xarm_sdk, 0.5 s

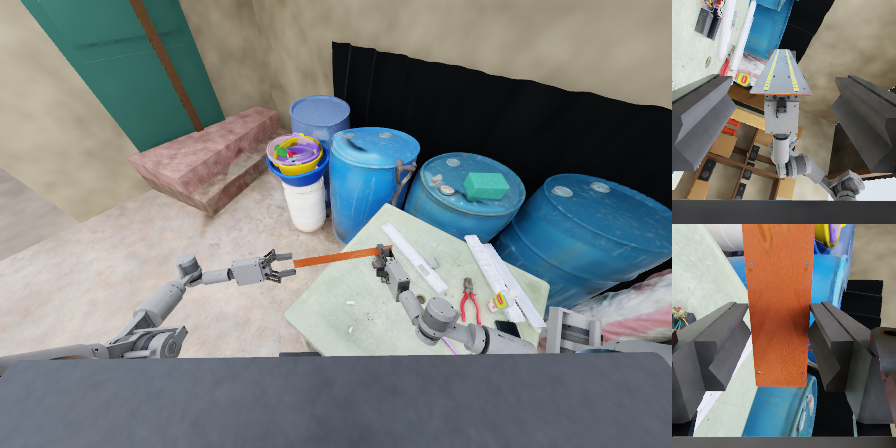R 555 -171 219, 91 16 -37, 37 6 93, 38. L 509 164 219, 17 -98 0, 37 7 93, 61. Base. Camera 107 0 937, 64 0 -77, -1 -100 -1
right.set_servo_cartesian([554.9, -170.7, 219.2, 112.0, -0.4, 99.7])
right.set_gripper_position(433)
left.set_servo_cartesian([508.8, 163.6, 218.5, 90.0, 22.2, 9.9])
left.set_gripper_position(694)
base.move(0.0, 0.0, 0.0)

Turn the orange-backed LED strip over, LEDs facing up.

right.set_servo_cartesian([554.8, -170.7, 219.2, 112.0, -0.5, 99.7])
right.set_gripper_position(375)
left.set_servo_cartesian([516.6, 126.8, 220.7, 89.9, 21.8, 10.0])
left.set_gripper_position(548)
